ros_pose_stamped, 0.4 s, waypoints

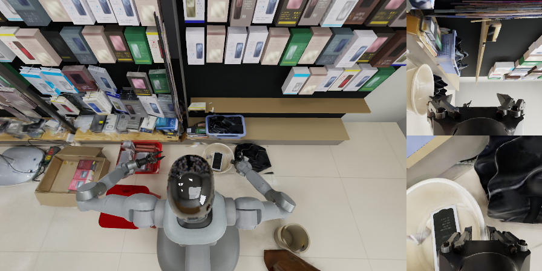R 476 -275 92, 47 15 -87, -37 -86 -35, 27. L 422 263 364, 42 -91 -1, 0 -1 100, 88. Camera -91 -33 1587, 48 1 -88, 2 -100 0
right_pose: {position: {x: 0.4757, y: -0.2754, z: 0.0918}, orientation: {x: -0.940, y: 0.225, z: -0.219, w: 0.133}}
right_gripper: {position: 0.0272}
left_pose: {position: {x: 0.4216, y: 0.2630, z: 0.3640}, orientation: {x: 0.693, y: 0.151, z: 0.152, w: 0.689}}
left_gripper: {position: 0.0876}

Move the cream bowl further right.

right_pose: {position: {x: 0.4727, y: -0.2764, z: 0.0885}, orientation: {x: -0.941, y: 0.225, z: -0.218, w: 0.125}}
right_gripper: {position: 0.0343}
left_pose: {position: {x: 0.4219, y: 0.2630, z: 0.3639}, orientation: {x: 0.693, y: 0.151, z: 0.152, w: 0.688}}
left_gripper: {position: 0.0881}
